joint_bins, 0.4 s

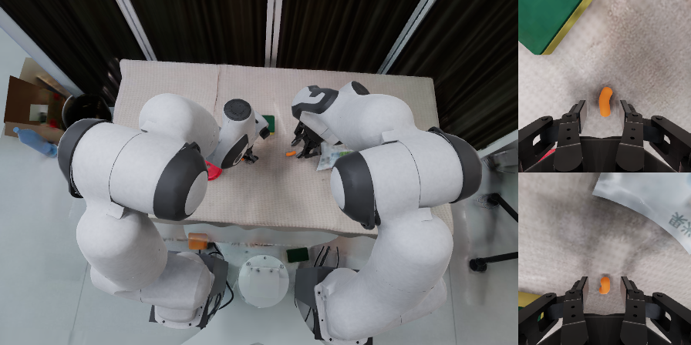R joints 24 24 -10 -131 47 138 -7, 453 -76 29, -20 40 -90, -90 -43 1, 38. L joints -7 15 -10 -149 9 164 -28, 412 111 28, 0 0 -100, -68 -74 0, 39. Camera 26 28 1081, 30 2 -95, 9 -100 1

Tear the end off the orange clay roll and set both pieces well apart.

130 97 122 121 104 112 152 115 133 91 117 125 104 95 146 115
